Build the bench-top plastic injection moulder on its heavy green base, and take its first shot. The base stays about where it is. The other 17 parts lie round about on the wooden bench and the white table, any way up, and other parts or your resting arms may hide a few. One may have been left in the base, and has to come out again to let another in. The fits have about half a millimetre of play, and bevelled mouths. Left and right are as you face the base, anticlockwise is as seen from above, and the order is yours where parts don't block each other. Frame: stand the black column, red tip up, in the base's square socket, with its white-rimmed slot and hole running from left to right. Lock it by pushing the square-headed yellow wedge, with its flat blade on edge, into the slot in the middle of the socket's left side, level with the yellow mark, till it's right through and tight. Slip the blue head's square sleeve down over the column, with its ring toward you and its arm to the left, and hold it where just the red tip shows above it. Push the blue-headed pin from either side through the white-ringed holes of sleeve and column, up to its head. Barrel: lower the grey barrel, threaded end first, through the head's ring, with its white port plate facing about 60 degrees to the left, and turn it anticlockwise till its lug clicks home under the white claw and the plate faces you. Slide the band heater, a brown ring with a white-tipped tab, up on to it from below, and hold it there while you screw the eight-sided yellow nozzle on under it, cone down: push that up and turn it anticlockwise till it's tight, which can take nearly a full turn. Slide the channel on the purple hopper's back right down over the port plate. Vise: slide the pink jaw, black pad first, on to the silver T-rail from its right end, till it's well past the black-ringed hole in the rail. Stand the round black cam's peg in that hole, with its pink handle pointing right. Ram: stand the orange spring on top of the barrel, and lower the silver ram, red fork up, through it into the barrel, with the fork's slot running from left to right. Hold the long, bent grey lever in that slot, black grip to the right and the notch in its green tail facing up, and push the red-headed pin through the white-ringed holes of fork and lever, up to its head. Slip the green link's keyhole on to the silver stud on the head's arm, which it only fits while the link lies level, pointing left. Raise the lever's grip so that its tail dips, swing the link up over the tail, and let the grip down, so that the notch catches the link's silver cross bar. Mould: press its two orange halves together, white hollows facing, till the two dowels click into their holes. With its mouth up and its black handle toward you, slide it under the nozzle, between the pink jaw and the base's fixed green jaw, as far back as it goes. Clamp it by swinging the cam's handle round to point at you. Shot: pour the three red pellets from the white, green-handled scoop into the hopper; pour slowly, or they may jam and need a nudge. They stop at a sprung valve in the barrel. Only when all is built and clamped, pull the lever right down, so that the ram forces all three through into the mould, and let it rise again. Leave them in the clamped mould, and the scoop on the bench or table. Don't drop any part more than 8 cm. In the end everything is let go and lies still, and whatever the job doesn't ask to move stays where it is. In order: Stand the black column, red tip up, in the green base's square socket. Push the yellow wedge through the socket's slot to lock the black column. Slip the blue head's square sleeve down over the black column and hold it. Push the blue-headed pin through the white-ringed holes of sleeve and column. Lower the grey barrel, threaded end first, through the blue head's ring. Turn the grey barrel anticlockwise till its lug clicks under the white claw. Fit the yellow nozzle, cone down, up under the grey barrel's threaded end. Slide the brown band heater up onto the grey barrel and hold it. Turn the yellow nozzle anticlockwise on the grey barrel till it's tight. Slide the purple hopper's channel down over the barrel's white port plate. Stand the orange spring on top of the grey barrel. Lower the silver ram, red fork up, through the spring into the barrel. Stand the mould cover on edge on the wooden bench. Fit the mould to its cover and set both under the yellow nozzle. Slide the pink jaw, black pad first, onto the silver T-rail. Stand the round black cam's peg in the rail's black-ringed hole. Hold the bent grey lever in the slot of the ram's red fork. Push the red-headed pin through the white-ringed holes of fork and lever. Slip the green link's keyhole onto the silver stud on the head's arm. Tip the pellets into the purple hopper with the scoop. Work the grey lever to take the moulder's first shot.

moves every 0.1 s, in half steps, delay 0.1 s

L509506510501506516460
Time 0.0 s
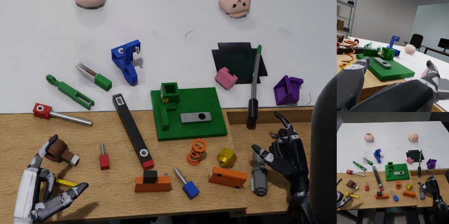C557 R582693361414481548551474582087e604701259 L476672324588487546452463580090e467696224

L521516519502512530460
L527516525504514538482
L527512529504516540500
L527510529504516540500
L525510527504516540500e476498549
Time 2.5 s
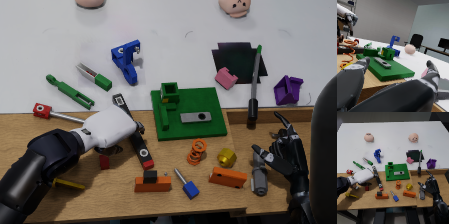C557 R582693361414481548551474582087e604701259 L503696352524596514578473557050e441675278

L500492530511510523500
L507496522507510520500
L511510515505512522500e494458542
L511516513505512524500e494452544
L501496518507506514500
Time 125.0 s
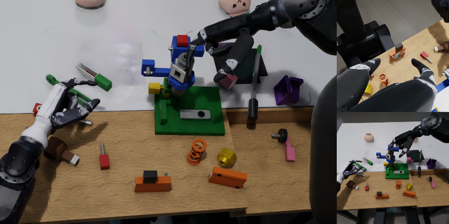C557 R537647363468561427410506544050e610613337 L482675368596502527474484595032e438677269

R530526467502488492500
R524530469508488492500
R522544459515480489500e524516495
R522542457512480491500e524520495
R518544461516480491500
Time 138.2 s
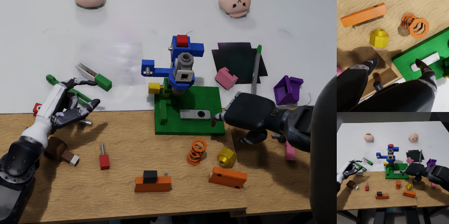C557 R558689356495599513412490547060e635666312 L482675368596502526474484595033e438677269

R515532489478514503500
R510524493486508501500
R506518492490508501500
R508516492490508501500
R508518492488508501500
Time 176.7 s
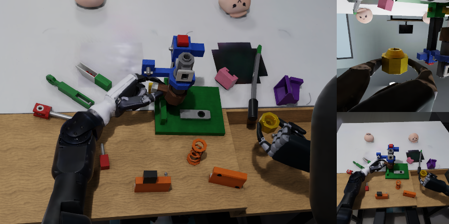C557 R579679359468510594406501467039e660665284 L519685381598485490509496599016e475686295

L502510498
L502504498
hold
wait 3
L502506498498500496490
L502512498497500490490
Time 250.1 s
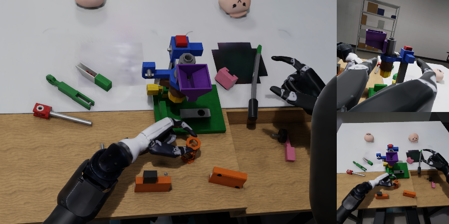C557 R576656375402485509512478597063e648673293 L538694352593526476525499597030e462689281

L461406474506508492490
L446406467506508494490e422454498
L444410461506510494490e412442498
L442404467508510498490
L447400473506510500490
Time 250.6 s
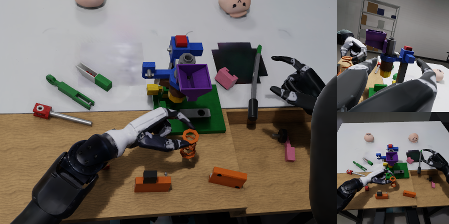C557 R576656375402485509512478597063e648673293 L530672344593518469532494594030e451682281

L461392480506510500490
L471388483506512500490e432402535
L476384495506514504490e435382549
L478380509510512506490
L487374529510512506490
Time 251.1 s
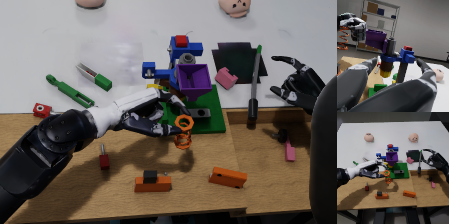C557 R576656375402485509512478597063e648673293 L524648339590515459543493590030e438664287

L496378540508514506490e488376572
L503392566510514508490
L508398584512514509490
L516426587510512506490
L526452579508510504490e549424569
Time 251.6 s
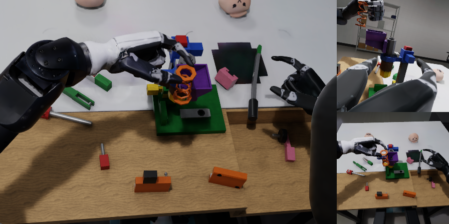C557 R576656375402485509512478597063e648673293 L522628353584521450552494585030e438642303

L528470572506510504490e549430559
L521482569506510506490
L521484561506508504490
L521492551504506502490
L522500539502506502490
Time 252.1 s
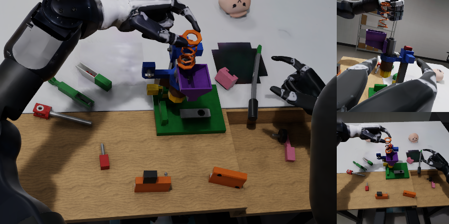C557 R576656375402485509512478597063e648673293 L525626369580527446558495582030e449632315

L519500529502506502490
L515502519
L511504513
L510508508
L508508506502504502490
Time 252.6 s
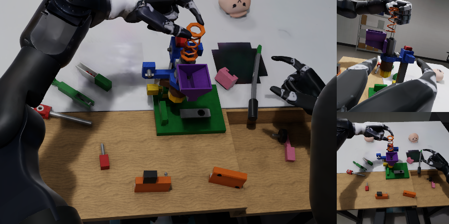C557 R576656375402485509512478597063e648673293 L527628376578528444559495580030e457630320

L506508506e512490507
L506508508
L506504508
L504496502
L504496498
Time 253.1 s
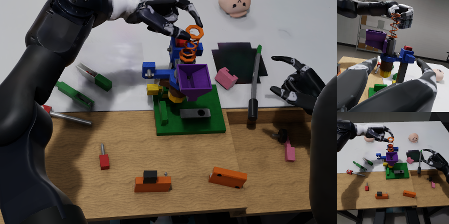C557 R576656375402485509512478597064e648673293 L528632378577530444560495580030e459630321

L504494498
L504494498
L504494496
L502494496
L500494498
L500494498
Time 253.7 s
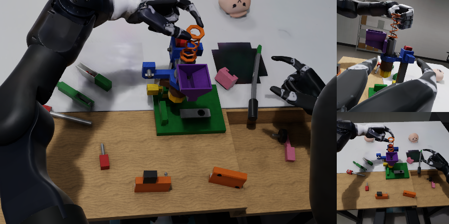C557 R576656375402485509512478597064e648673293 L528632378577530443560495580030e460630321

hold
hold
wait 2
L500508502498502500490
L502516502498504500490
L502518504
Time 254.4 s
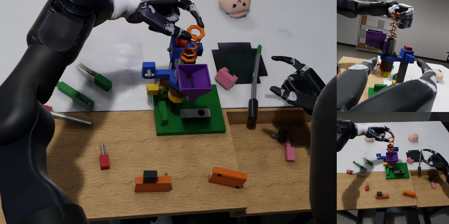C557 R576656375402485509512478597064e648673293 L528631378576530443561495579030e460630321

L504516502
L500512502
L498508502
L500508498
L502508494
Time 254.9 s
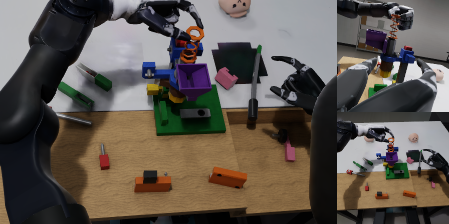C557 R576656375402485509512478597064e648673293 L528633378576529441562495578030e461630322

L504508496
L506506500
L504506506
L501506510
L502506506
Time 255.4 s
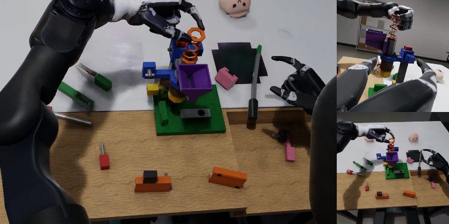C557 R576656375402485509512478597064e648673293 L528633378576529441563495578030e461631322

L502504498
hold
hold
hold
hold
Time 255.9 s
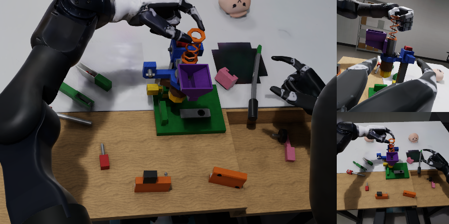C557 R576656375402485509512478597064e648673293 L529634378575529441563495578030e462631322

L500502502500498500529
L500502502500498500529
L500502502500500500521
L498502502500500500506
hold
hold
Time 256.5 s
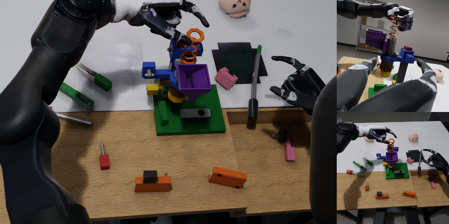C557 R576656375402485509512478597064e648673293 L529634378576529441563495578048e462631322

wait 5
L500476500
L500452500
L494440504502498504500
L488438507508494508500
L467476516513490519500
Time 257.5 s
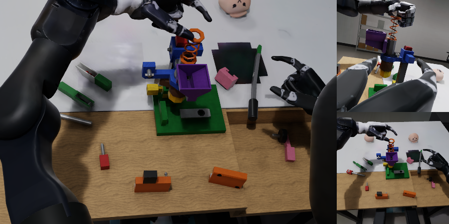C557 R576656375402485509512478597064e648673293 L529630378575530441563496578048e462628322

L449516519517486527500
L461520516511490521500
L457526510511492519500
L453538510515490525500
L459530510511490519500
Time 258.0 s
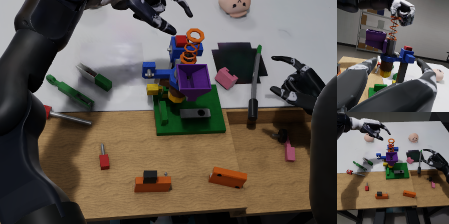C557 R576656375402485509512478597064e648673293 L521631381572547450557500582048e458622321

L456532506511492519500
L450544505513492525500
L456538504511492521500
L454538502511492521500
L450546501513492525500
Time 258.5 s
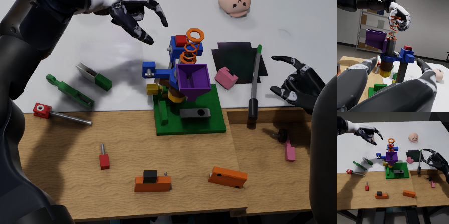C557 R576656375402485509512478597064e648673293 L510641383563567461550502586048e451622317

L456538500509494520500
L454540500509492520500
L450546499511492527500
L458540496509494522500
L456540496509492520500
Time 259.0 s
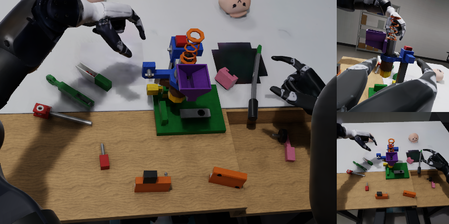C557 R576656375402485509512478597064e648673293 L500652383549582471546504589048e445622312

L450548495511492525500
L456544494509492520500
L454544494509492520500
L450550494511492527500
L458544492507494522500
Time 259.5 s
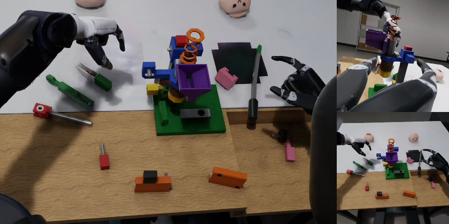C557 R576656375402485509512478597064e648673293 L491663383533593481540505592048e440623308

L458544490507494520500
L452548494511492525500
L458542492509494520500
L461546488509494520500
L452550490511494525500
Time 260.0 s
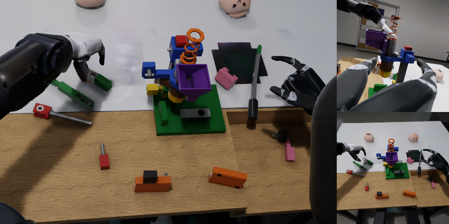C557 R576656375402485509512478597064e648673293 L481673381514598490534505594048e436625305

L461546488507494520500
L459546486507494522500
L455548488511494527500
L465544486509494520500
L465546484507494518500e489562477
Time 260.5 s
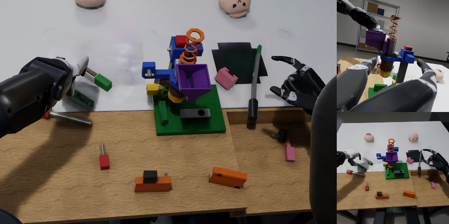C557 R576656375402485509512478597064e648673293 L470684380493600499529503596048e434629302

L463544486509496520500e492602466
L465562476503494516500
L486572467494496508500
L493560472494498508500e505558480
L491536486502498508500e505550482
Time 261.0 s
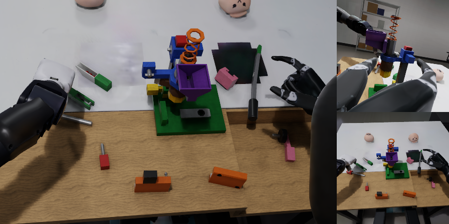C557 R576656375402485509512478597064e648673293 L461691378477597505525501597048e432642296

L491534488500498506500
L493536484498498506500
L495526490500498506500e507536486
L497522490500498504500
L499524490500500504500
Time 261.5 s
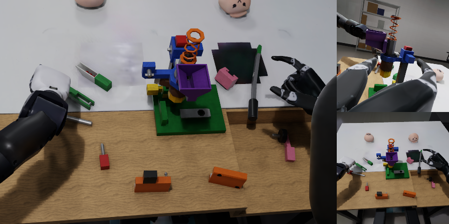C557 R576656375402485509512478597064e648673293 L457695377469595508522499598048e433650293

L496522492500500504500
L496516494500500504500e511538487
L500508498e511534489
L510518493
L508518490
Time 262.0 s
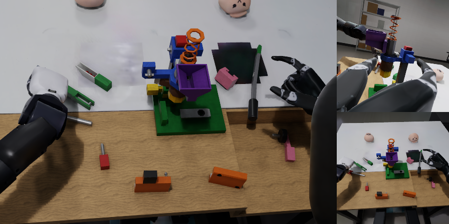C557 R576656375402485509512478597064e648673293 L455696377466593510521497598048e434655291

L506508496
L504504498
L504502498
L504502498
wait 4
L496518500
L494530500
L494536500
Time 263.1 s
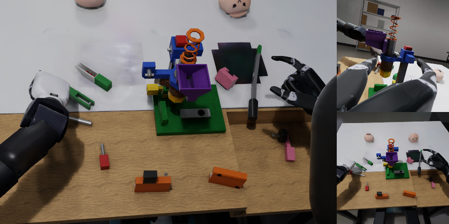C557 R576656375402485509512478597064e648673293 L456700375466594508521499598048e435657290

L496526500e517542485
L496520502e519546483
L500528496
L500532492
L498522498
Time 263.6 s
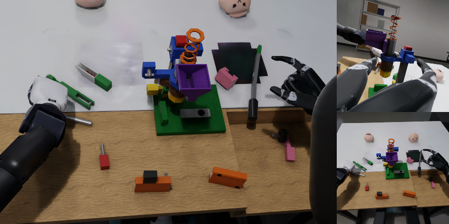C557 R576656375402485509512478597064e648673293 L454705376466594508522500598048e438664288

L496514502e517530489
L496514504e519534489
L504518496
L504516494
L502504498
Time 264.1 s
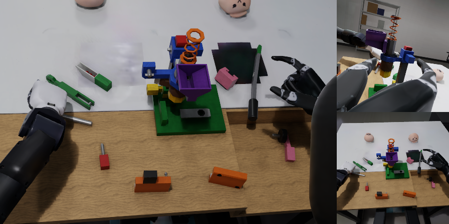C557 R576656375402485509512478597064e648673293 L454708376466594508522499598048e440669287

hold
hold
hold
L498498502500500500460
L500500502500500500460
L500500502500500500470
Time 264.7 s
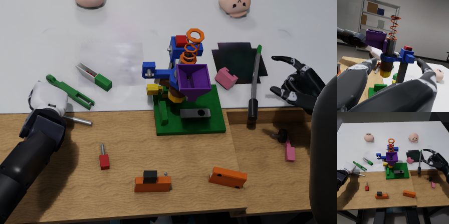C557 R576656375402485509512478597064e648673293 L454709376466594508522500598031e440669287

L500500502500500500478
L500498502500500500478
L500498500500500500478
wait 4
R483496477506488492483 L500476496500500498490
R466490452511476487483 L502450494498500496490
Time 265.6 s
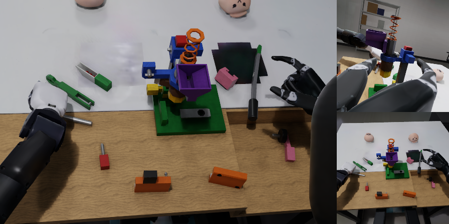C557 R576656374401486508511478597063e648672293 L454709375466594507522500598028e440669287

R472490461511480489491 L504454498
R472488461513480489500 L508460490495500486490e496500496
R463486448515472487500 L519474471485498473490e499506490
R472488463510480491500 L519486477491498480490
R474484465511480489500 L521494471489500479490
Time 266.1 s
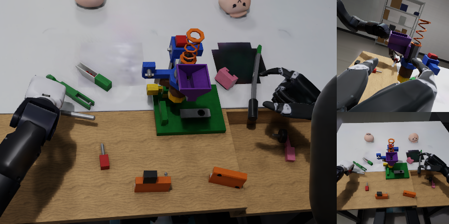C557 R569655364401494489492470595053e650670293 L456700372477597501521503598028e439667287

R462488452513472485500 L528496461482500469490
R474488465511480489500e497494512 L517494475489500479490
R472486469512480491500e493494516 L513490475491498482490
R460492456513472487500 L524490463483498473490
R449492447515466483500 L528488455480498467490
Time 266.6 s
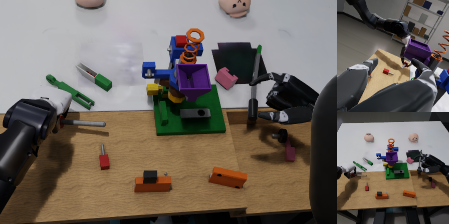C557 R562653354405507470470463588053e650666297 L464700364498599488524512596028e438668285

R446484453519468483500 L524488457480496467490
R442490459519468483500 L524490455480494467490
R438492463517466483500 L526492455480494467490
R433496473515466483500 L528494455480496467490
R429498478515466483500 L528494455480496467490e481490479
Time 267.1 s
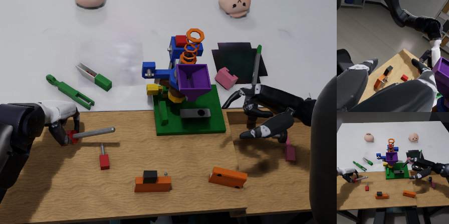C557 R551653342418523448443460572053e647662306 L471698355524593472527521594028e437669282

R450496490511480489500 L530496455478496465490e477486479
R474488497506492496500 L520492459480494469490
R492494500 L518492461480494469490
L524492459478494467490
L528496457476494467490e483492475
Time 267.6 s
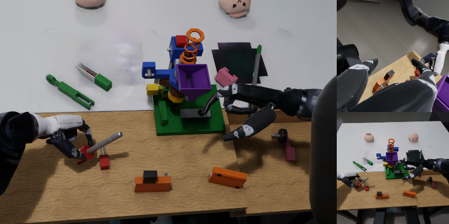C557 R541652339428533439431461560053e639658314 L480695343553573457534529590028e435668278

L530496457476494467490e479488475
L520494461477494471490
L518490465480494469490
L526490463478494467490
L530494459474494467490e491500474
